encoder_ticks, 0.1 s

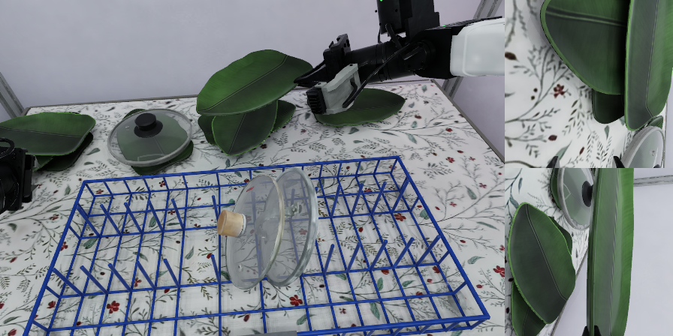R joints 17 127 103 -9 -43 -108, 530 -115 182, 38 83 -41, 26 33 91, 2. L joints -3 103 53 4 -8 -84, 452 396 62, 70 9 -71, 71 -15 69, 36. Camera 37 -11 486, 69 -1 -73, -6 -100 -3
2242,3494,3215,1944,1559,818,2,2008,3220,2651,2098,1962,1094,36

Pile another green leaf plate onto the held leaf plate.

2242,3494,3215,1944,1559,818,0,2001,3233,2662,2110,1945,1078,36
